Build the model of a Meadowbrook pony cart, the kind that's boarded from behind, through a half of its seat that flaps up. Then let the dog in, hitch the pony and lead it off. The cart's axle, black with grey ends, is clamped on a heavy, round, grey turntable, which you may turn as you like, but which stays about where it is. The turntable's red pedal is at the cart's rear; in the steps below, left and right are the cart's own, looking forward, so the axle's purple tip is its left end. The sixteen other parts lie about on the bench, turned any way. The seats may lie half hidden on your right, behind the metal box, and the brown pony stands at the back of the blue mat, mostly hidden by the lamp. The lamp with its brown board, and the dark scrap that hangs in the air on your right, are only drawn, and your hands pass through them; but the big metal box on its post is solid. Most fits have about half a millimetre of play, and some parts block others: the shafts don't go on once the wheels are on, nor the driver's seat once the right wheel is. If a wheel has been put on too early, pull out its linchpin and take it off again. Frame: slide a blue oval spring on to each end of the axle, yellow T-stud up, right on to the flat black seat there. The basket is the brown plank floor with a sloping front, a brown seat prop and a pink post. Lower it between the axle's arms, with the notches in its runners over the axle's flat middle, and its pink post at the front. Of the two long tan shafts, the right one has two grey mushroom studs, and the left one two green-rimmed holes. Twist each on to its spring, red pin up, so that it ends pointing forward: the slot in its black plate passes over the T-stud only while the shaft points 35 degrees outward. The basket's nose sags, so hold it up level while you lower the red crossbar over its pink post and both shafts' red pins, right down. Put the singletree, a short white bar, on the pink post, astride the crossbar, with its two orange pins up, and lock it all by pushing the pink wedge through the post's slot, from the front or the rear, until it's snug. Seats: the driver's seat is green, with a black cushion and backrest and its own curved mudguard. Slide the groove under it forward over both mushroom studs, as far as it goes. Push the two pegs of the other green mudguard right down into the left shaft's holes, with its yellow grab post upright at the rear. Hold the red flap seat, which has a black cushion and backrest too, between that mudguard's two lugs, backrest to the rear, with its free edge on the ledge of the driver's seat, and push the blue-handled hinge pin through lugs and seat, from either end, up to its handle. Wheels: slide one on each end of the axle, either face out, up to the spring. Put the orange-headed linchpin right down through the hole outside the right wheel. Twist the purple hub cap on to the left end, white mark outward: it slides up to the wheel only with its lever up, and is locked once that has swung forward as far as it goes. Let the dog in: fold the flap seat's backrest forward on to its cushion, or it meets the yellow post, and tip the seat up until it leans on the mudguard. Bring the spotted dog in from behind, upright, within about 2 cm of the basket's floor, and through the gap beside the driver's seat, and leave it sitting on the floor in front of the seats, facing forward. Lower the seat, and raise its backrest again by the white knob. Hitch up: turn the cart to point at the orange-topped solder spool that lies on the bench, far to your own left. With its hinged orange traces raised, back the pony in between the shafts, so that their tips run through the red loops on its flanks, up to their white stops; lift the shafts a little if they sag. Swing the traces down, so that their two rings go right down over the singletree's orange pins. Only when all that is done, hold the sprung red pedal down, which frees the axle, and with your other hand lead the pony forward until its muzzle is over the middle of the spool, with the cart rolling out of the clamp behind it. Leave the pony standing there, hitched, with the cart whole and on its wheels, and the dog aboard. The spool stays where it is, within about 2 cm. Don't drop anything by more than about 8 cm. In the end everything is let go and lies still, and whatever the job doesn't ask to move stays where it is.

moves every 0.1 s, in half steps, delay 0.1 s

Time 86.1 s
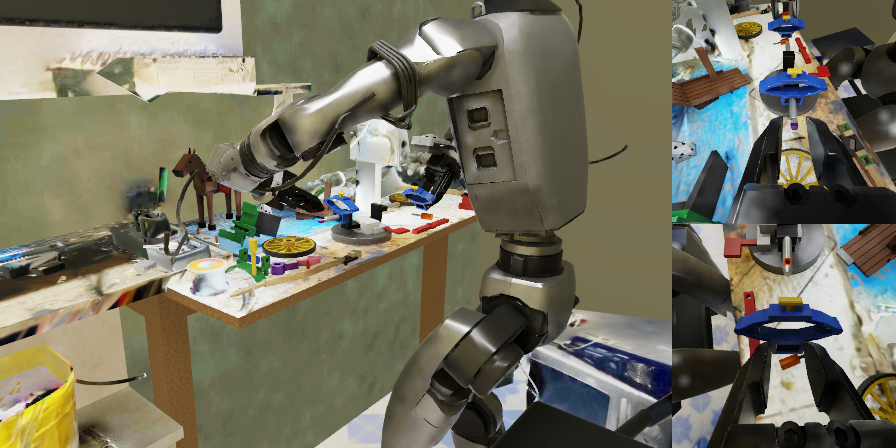C517 R543567502447573457439502579027e596498519 L495559467572549550557501418022e494519416

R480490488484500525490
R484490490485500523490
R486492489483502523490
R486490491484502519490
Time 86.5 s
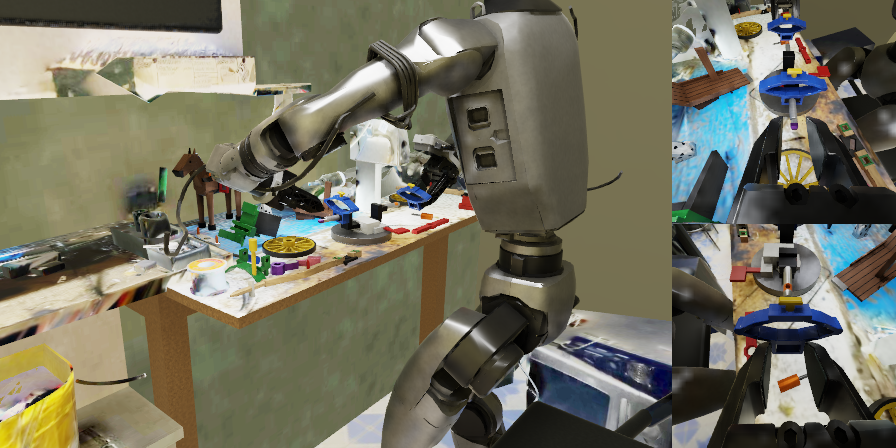C517 R540566499438559449437501578027e595503518 L495559467572549550557501418022e494519416

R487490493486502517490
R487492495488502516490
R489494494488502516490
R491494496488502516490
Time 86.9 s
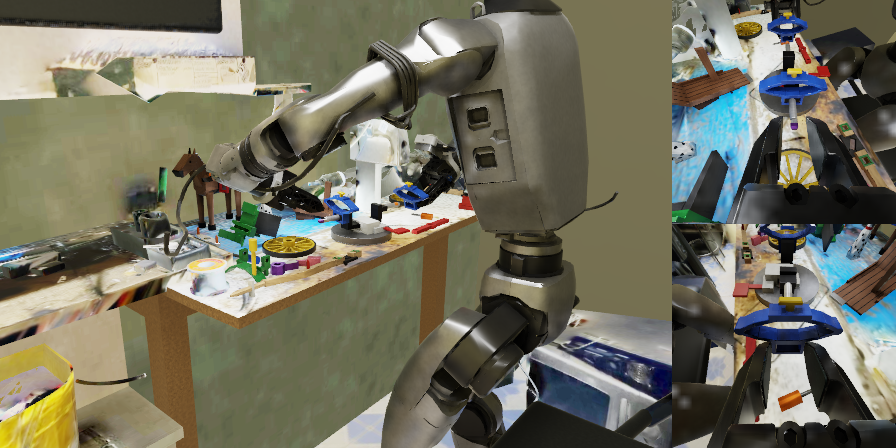C517 R537566497433550445437501578027e595508517 L495559467572549550557501418022e494519416

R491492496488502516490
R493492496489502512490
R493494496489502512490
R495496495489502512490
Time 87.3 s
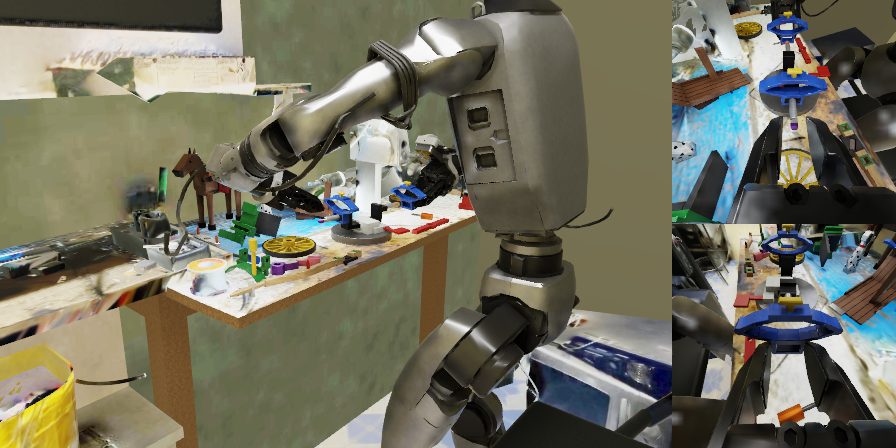C517 R536565496430541442437501578027e594512516 L495559467572549550557501418022e494519416

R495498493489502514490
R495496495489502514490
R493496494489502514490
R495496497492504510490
